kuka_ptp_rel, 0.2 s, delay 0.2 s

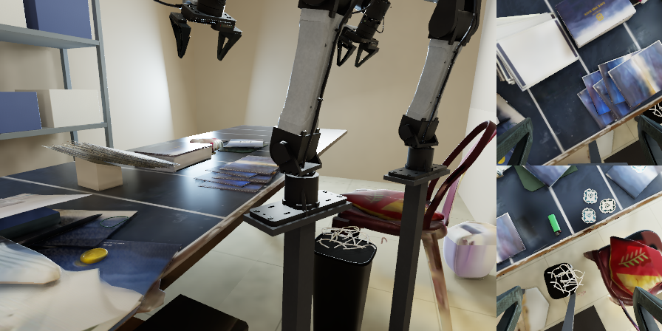R joints -12 76 99 -83 -7 -12, 277 -269 326, 50 1 -87, 3 -100 0, 98. L joints 13 77 99 -83 6 12, 280 278 318, 48 0 -88, 0 -100 0, 98. Camera -390 647 230, 78 -59 -23, -60 -80 0

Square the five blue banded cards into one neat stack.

R: PTP_REL {A1 2.84, A2 -0.63, A3 -6.35, A4 5.39, A5 -1.03, A6 0.73}
R: GRIP(78.5)
L: PTP_REL {A1 0.42, A2 -0.76, A3 -5.00, A4 1.52, A5 0.17, A6 -1.21}
L: GRIP(78.2)
